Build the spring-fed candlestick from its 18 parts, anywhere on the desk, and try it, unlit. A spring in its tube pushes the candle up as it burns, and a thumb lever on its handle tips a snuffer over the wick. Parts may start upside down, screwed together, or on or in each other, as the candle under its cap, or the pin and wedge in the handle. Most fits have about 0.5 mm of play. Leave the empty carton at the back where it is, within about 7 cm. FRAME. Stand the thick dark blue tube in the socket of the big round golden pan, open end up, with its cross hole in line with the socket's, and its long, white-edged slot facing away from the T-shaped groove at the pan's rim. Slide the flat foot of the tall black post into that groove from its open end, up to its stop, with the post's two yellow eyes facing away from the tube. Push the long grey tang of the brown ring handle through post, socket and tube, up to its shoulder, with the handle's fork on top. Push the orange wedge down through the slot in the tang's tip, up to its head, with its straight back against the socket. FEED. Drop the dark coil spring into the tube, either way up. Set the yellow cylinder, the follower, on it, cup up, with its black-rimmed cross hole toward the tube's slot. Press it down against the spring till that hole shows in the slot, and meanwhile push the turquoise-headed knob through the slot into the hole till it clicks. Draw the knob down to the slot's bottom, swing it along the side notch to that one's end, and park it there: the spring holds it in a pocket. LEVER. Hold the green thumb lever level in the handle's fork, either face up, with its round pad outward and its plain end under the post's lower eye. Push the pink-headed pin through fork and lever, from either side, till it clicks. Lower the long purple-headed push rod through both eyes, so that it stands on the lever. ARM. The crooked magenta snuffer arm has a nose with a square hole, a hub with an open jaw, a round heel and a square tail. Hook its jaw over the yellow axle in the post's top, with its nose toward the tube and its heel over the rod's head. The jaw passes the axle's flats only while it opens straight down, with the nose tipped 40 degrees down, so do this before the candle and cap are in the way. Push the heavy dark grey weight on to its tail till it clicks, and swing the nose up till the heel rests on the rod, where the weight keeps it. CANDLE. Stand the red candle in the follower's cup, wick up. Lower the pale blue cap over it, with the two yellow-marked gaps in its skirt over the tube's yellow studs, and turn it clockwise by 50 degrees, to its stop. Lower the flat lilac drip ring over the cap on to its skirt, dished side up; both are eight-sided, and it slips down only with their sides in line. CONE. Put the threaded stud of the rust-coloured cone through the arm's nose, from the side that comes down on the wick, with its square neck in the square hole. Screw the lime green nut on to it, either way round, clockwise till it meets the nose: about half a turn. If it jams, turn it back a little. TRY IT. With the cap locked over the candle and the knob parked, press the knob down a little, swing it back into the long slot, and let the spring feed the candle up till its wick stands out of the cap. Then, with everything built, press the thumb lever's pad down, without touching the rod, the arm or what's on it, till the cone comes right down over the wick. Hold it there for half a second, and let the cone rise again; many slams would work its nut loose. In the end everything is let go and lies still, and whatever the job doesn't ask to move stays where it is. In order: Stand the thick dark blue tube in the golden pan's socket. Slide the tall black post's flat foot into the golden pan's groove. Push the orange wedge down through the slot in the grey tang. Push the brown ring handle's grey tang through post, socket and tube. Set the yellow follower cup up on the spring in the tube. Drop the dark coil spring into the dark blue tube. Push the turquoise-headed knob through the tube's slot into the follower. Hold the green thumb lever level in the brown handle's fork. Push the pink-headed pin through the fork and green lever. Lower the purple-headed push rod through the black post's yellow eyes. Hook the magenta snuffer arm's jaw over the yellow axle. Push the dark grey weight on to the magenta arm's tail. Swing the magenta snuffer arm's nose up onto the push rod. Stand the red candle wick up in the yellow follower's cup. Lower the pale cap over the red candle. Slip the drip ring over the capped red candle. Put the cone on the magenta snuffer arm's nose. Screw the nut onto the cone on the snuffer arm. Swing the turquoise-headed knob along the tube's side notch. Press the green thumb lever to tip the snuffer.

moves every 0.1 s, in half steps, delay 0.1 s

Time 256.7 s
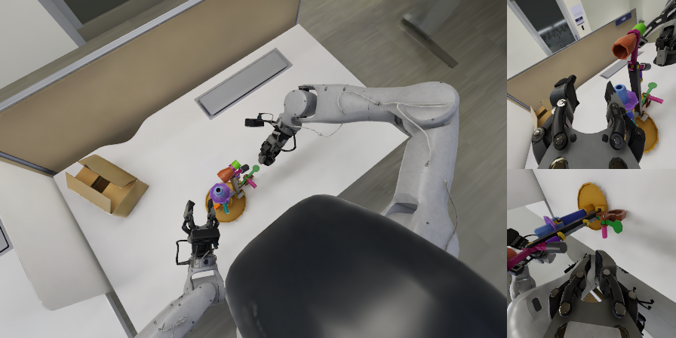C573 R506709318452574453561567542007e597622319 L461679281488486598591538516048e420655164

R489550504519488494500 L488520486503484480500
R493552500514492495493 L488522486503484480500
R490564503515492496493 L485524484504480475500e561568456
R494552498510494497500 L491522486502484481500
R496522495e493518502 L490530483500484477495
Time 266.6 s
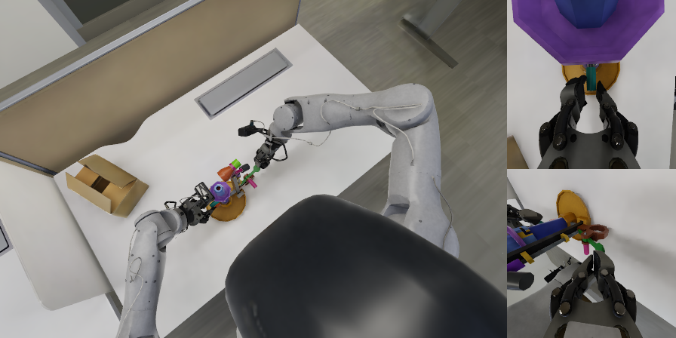C573 R503723320458582461559558556000e589625321 L463728284552575541563499422016e429671181

L502484504
L503482502
L503480502
L503486502e486480502
L503490502e488482503
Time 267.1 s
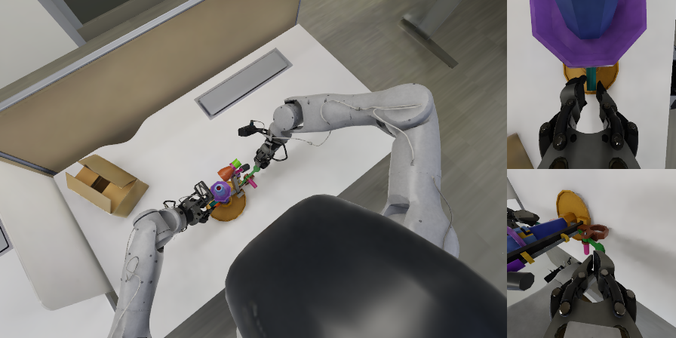C573 R503723320458582461559558556000e589625321 L463726284552575540562499422016e426667181

L503494502
L503496502
L503496502
L500500500
hold
hold
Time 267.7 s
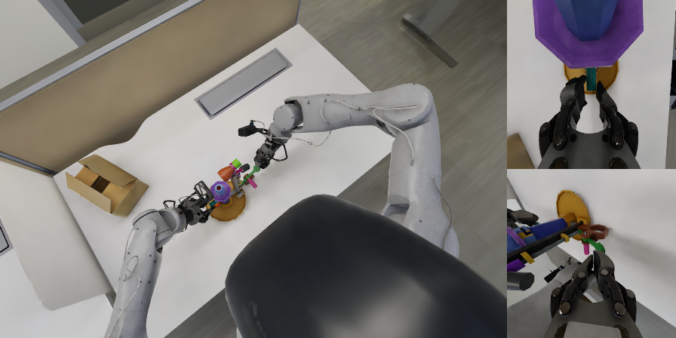C573 R503723320458582461559558556000e589625321 L463725284552575541562499422016e425666181

hold
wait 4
L500500500500500500514
L500500500500500500514
L500500500500500500512
hold
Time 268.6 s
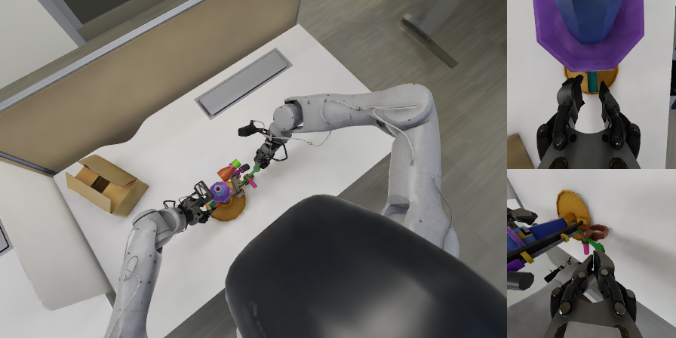C573 R503723320458582461559558556000e589625321 L463725284552575541562499422028e424665181

hold
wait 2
L485478486
L469456474
L456442472
L456442472
